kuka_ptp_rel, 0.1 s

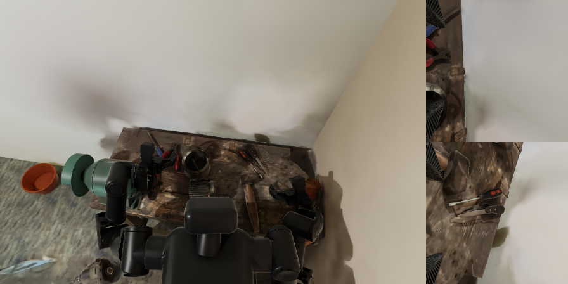R joints 17 -9 -26 -151 16 69 59, 392 -319 131, 78 28 -56, 34 -94 0, 95. L joints -19 31 15 -135 110 83 69, 484 227 267, 86 -17 -48, -19 -98 0, 95. Camera -141 -29 1297, 54 3 -84, 3 -100 -1

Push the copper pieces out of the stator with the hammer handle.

R: PTP_REL {A1 -2.39, A2 -1.26, A3 2.07, A4 3.94, A5 -0.07, A6 -4.00, A7 2.35}
